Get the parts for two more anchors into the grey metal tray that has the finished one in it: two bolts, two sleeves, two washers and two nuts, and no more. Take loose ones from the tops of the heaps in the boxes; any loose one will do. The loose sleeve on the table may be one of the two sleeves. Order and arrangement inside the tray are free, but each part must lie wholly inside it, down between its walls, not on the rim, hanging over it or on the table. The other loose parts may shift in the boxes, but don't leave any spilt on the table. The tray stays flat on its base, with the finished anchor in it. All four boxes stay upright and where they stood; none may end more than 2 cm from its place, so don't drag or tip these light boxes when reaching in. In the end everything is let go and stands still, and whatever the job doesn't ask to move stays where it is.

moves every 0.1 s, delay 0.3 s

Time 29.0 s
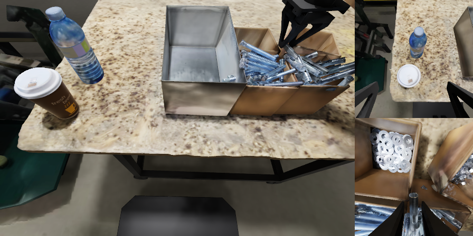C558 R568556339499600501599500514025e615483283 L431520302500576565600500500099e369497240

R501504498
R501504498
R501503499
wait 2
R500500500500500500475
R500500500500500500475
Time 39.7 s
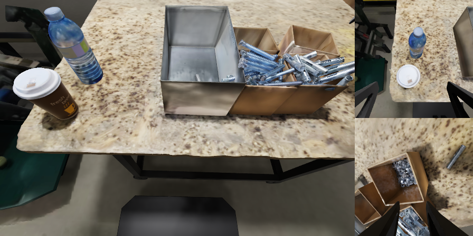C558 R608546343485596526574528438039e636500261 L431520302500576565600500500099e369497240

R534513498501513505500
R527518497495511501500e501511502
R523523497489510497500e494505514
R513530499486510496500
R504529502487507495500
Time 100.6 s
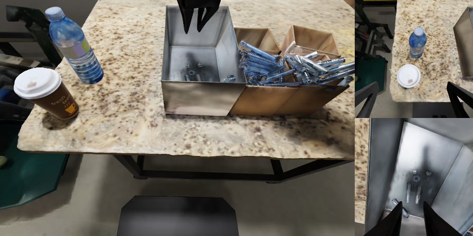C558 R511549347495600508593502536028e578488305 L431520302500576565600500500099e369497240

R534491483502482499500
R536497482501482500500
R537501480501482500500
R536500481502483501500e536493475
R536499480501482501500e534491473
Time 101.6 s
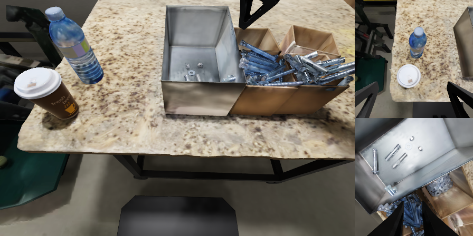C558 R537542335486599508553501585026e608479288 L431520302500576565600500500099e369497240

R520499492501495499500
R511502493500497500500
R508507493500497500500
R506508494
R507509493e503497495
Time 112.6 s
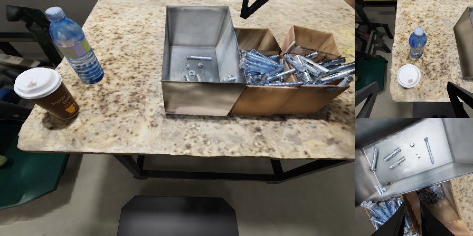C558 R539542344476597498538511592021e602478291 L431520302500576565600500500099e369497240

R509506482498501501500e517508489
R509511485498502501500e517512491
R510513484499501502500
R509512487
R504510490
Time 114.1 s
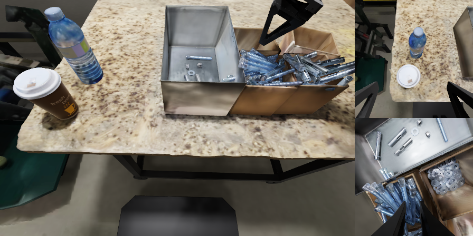C558 R548550332472596497544516588021e616483282 L431520302500576565600500500099e369497240

R501504495
R501501498
hold
hold
hold
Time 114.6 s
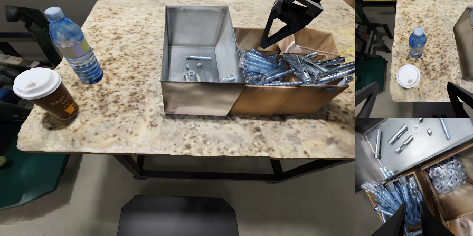C558 R548551331472596497544516588021e617484281 L431520302500576565600500500099e369497240

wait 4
R501503499500500501494
R501506498500498501494
R501508497500497502500
R500507498500498502500
R500504500
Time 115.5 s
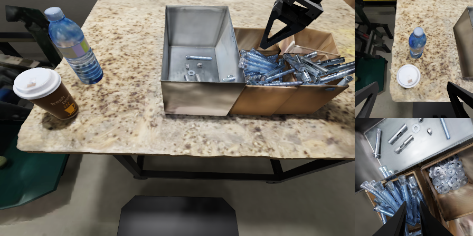C558 R549552331472596497544516589015e618485281 L431520302500576565600500500099e369497240

hold
hold
hold
R499503501
R499506501
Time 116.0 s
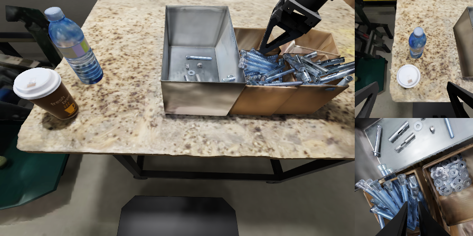C558 R549554330470595496542517589015e618486281 L431520302500576565600500500099e369497240

R499508500
R499508500
R499508500
R499509500
R500507499
R500506498e501507502
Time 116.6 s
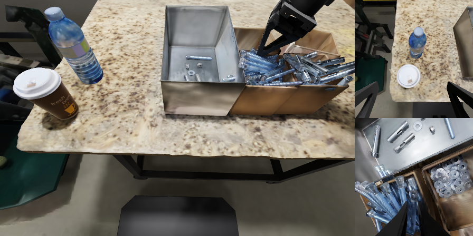C558 R549556331469595497542516589015e618487282 L431520302500576565600500500099e369497240

R500505498e501506502
R499505498
R500504498
R500504498
R500504498
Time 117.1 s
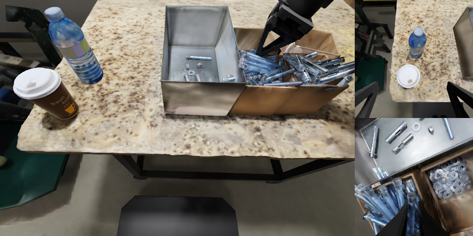C558 R549557331469595498542516589015e619489282 L431520302500576565600500500099e369497240

R500503498
R500503498
R500503498500499500485
R500503498500499500485
R501502500500500499493
R501502500500500499493
R500501500500500500493
hold
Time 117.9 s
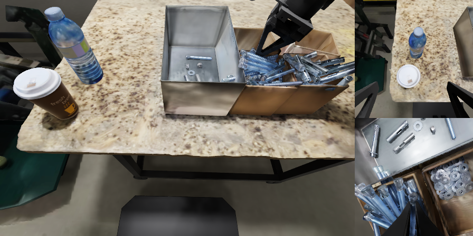C558 R548557330469595497541516590007e618489282 L431520302500576565600500500099e369497240

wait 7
R497500501
R493498503
R492494505
R491490506
R492475506
R493460505
R490446513504498501493
R486431521507496502493
R485435526511499504493
R500500500500500500493 B500500500
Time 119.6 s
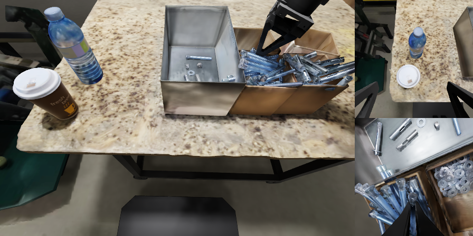C558 R548555328474596488540522589007e617487284 L431520302500576565600500500099e369497240

R500500500500500500494
R507515489494500498494
R501496497
R500495498
R500494499
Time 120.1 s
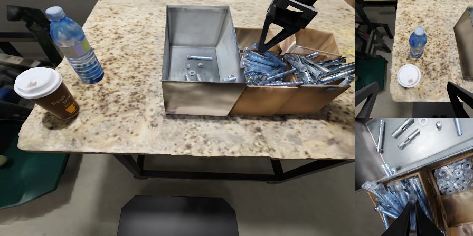C558 R548554329477596487540521589007e615486285 L431520302500576565600500500099e369497240

R499494499
R499491499
R499488499
R499486500
R499486500
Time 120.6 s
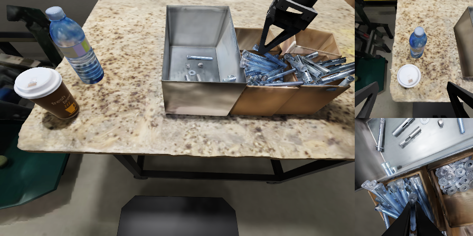C558 R548554329477596487540522589007e615486285 L431520302500576565600500500099e369497240

R499484502e499487494
R499482502502500502494e499486494
R498480504503500501494
R497483504502501502494
R497486503
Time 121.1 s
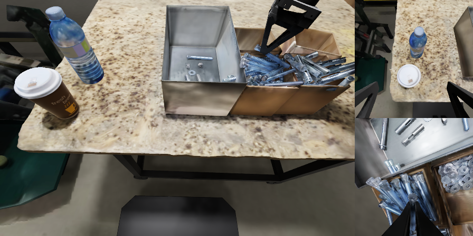C558 R549552327478596485540523589007e615485284 L431520302500576565600500500099e369497240

R497488503
R497488503
R497488503
R497488503
R498491503
R498495502
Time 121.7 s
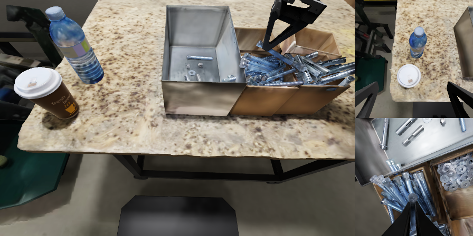C558 R549550328477596485540523589007e615483283 L431520302500576565600500500099e369497240

R499496502
R499497502
R500498501
hold
R497478503
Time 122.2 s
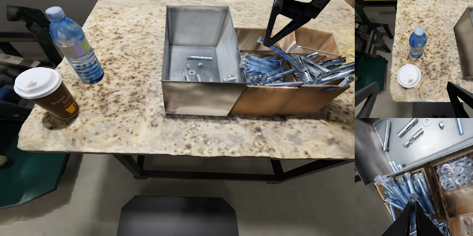C558 R548548328476596486540522589007e615481283 L431520302500576565600500500099e369497240

R494457506501499500494
R485464521506495500494
R474486528507492500494
R472503528505492498494
R475507528505492499494e465497524
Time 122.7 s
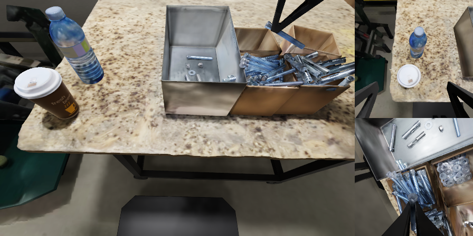C558 R548538329476596487538522590007e613479282 L431520302500576565600500500099e369497240

R475505530505492499494e464495521
R477507531505494496494
R486505521503497498494
R486507520503497499494
R480507524504494499494
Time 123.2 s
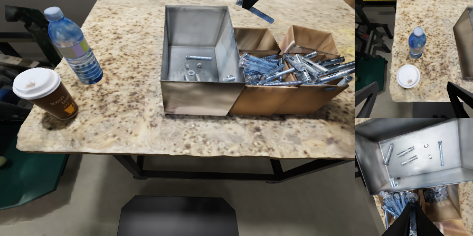C558 R532535342479598494521511597007e597476292 L431520302500576565600500500099e369497240

R474506530505493499494
R481507519503495499494e469500512
R486515518503497500494e475503510
R489523520504496498494
R487523522504496498494
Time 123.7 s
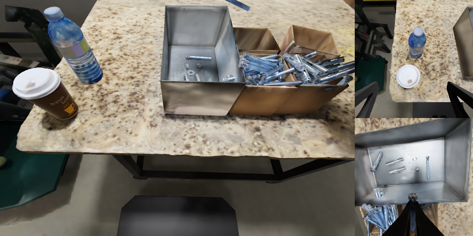C558 R521537351479598497509505599007e584477299 L431520302500576565600500500099e369497240

R489536511
R495540506
R501542502
R501528500
R502529499
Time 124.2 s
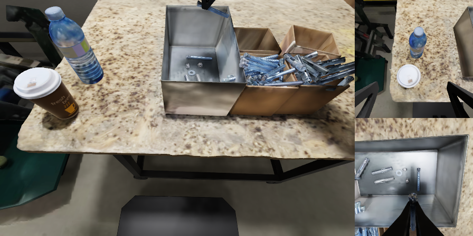C558 R516548358481598502503499600007e575482304 L431520302500576565600500500099e369497240

R502536500e503525507
R503544498e504530508
R499545495497500500494
R501535497
R501528498
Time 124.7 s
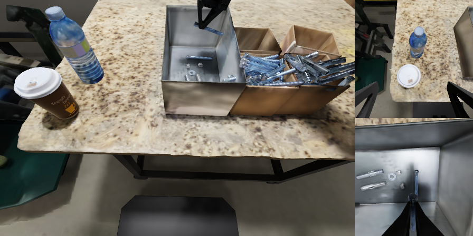C558 R516563359481598502504499600007e575490307 L431520302500576565600500500099e369497240

R502520498
R503521498
R503520499
R503519498
R503517499
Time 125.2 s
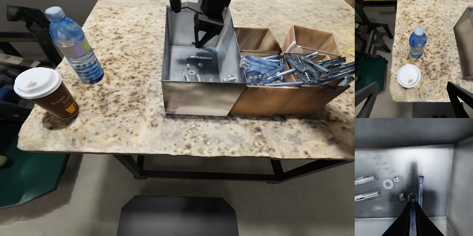C558 R516572359480598501504500600007e575497309 L431520302500576565600500500099e369497240

R503515500
R503513500
R503514500e501512502
R503515500e501513502
R501515499
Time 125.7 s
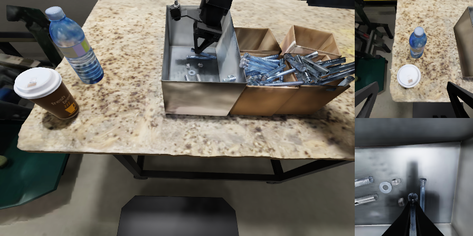C558 R516577358480598501504500600007e575501310 L431520302500576565600500500099e369497240

R503510501499500500516
R503506502500501500516
R502506502500501499513
R502506499
R502506499
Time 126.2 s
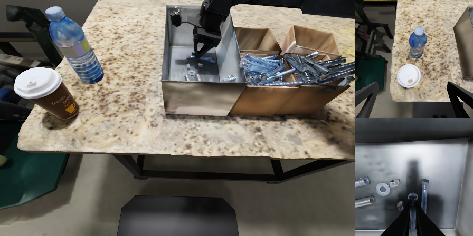C558 R517580359480598501504500600020e575503310 L431520302500576565600500500099e369497240

R501506499
R501506499
R501504500
hold
hold
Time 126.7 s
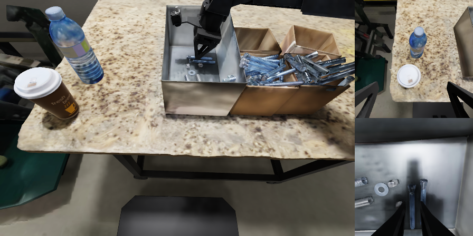C558 R517581358481598500504500600021e575503310 L431520302500576565600500500099e369497240

hold
hold
R500477499
R500453500
R499434502
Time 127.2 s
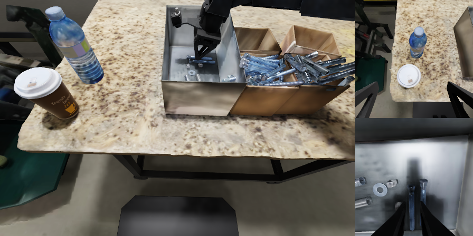C558 R517581359481598501505500600021e575502310 L431520302500576565600500500099e369497240

R498428503503499502500
R504438499501498502510e511471490
R512445498501499501510e513475489
R515463500501492502506
R516477500502484501500
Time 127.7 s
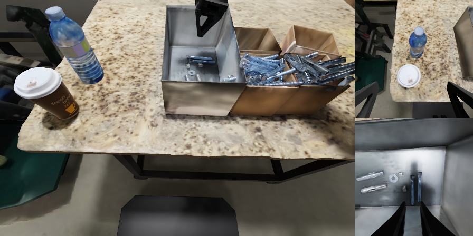C558 R516556358483599500502501600025e576492307 L431520302500576565600500500099e369497240

R514488504501485501500
R515493503500485501500e491496501
R514495503500484501500e490497501
R517497503502483497500
R516512504502485500500
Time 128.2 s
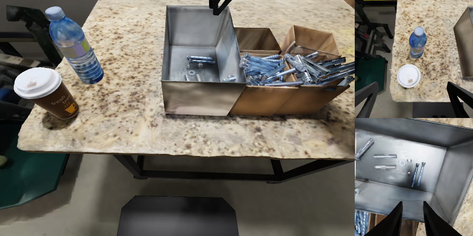C558 R523545356482598496478500598030e578487306 L431520302500576565600500500099e369497240

R509513503501493502500
R500512498497500504500
R501498500
R501492501
R501493501
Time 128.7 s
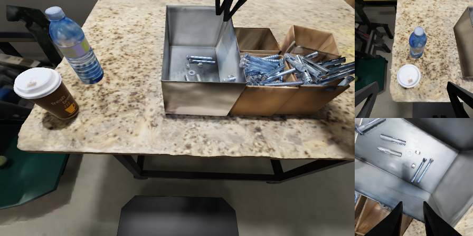C558 R529551356485599492454501589030e576492308 L431520302500576565600500500099e369497240

R501493501
R501496501
R501497501
hold
hold
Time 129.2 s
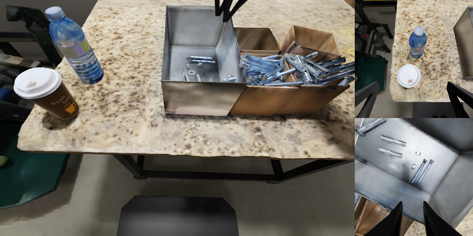C558 R528549356485599493454500589030e576492308 L431520302500576565600500500099e369497240

R502499501
hold
hold
hold
hold
hold
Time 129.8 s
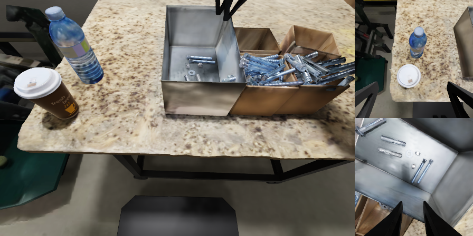C558 R529549357484598493455499589030e578493307 L431520302500576565600500500099e369497240

R508499500507496502500
R517497499513493505500
R516498492512490510500
R515503491513489507500e546515484
R507495489511485506500
R506488490510483503500
R506490492508481499500
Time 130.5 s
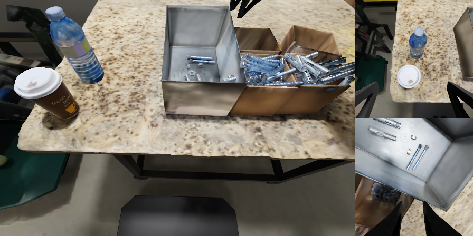C558 R540550359480597511450480584030e593499303 L431520302500575566600500500099e369497240

R504495490505479496500
R504499489504479494500
R511502491504480490500e496457487
R515505493502482490500e494463488
R516506494502483490500
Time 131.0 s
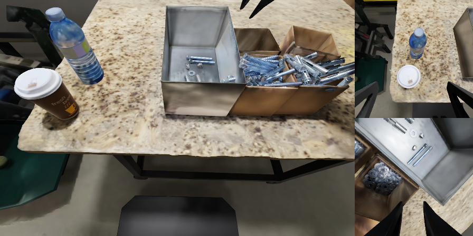C558 R543546358473595515431470565030e602494298 L431520302500575566600500500099e369497240

R511509494498483491500
R510510493494483490500
R507509496495484489500
R502508498495484490500
R501509499495484490500
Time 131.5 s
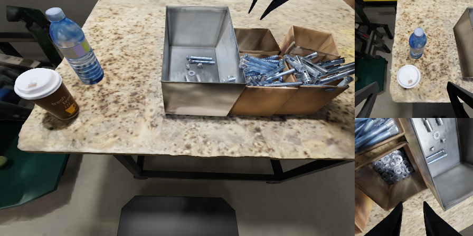C558 R551548355481598508409480537030e598479294 L431521302500575566600500500099e369497240

R504509501495485490500
R502514500493486492500e486509510
R501517501493488493500e488515512
R496520500493491497500
R496519500496495497500
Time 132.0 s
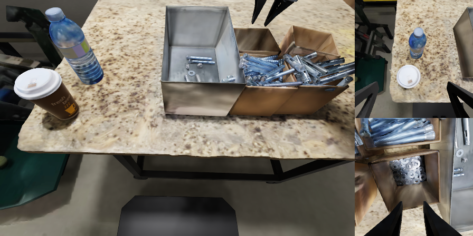C558 R554551355497600495401497512030e592476296 L431521302500575566600500500099e369497240

R497514501498498498500
R498514499498498498500
R498515499499498498500
R497514499499497498500e499512505
R497513498498497498500e499513505
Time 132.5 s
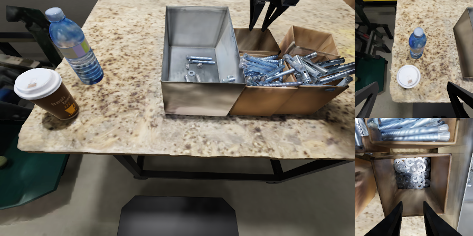C558 R554556355498599488400499505030e590480298 L431521302500575566600500500099e369497240

R494513497
R497508499
R498505500
R498504500
R497504500
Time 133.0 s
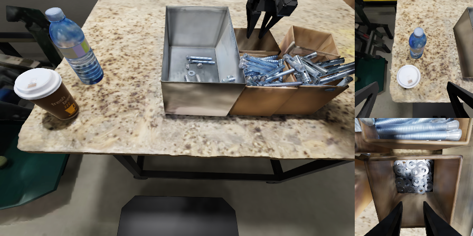C558 R554561355500599487400500503030e590483300 L431521302500575566600500500099e369497240

R497504499
R498504499
R497503499
R497501499
R497500499
R498500500
hold
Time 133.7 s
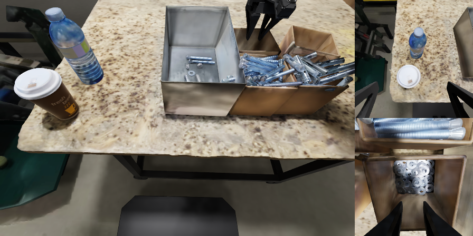C558 R554562355500599487400501503030e590484300 L431521302500575566600500500099e369497240

hold
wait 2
R497509488493499502469
R495520478487499505469
R496520480488500505484
R498520484490500503500
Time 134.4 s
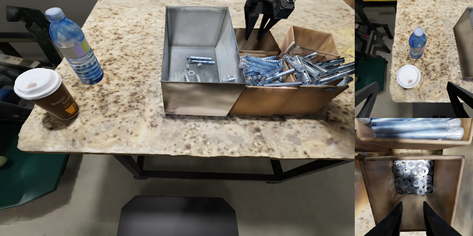C558 R553563354500599484400501502016e589485301 L431521302500575566600500500099e369497240

R497517486492500504500
R500516489493501503500
R501516494496501502500
R502513500
R503508501
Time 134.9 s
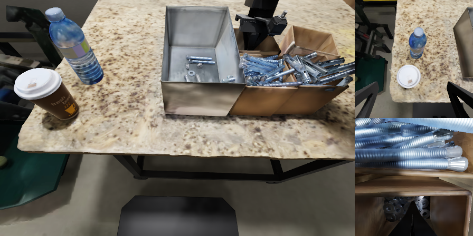C558 R550574345495594468400495500000e589491303 L431521302500575566600500500099e369497240

R505504500
R507502500500502499500
R508502501500501498500
R507502500499500497500
R507505502500500497500
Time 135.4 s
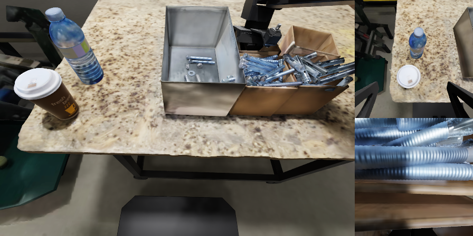C558 R550578345495594467400494500000e589495304 L431521302500575566600500500099e369497240

R505507502
R504510502
R504512501
R504512500
R504511497
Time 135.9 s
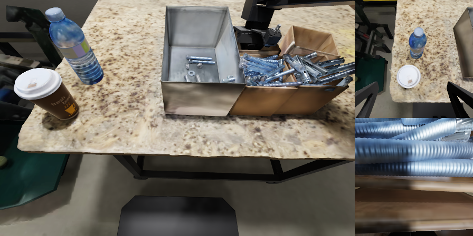C558 R551578346496594467400496499000e589495304 L431521302500575566600500500099e369497240

R505511497
R505511497498501498500
R505511497498501498500
R505511497
R505511497
R505511497
R506508496
R506505496
R506502496
R507499497
R507497497
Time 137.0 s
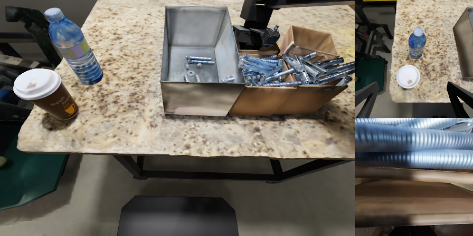C558 R550578347496595468400496499000e588495304 L431521302500575566600500500099e369497240

R507494498
R506496498
R505497498
R504497499
R504497498
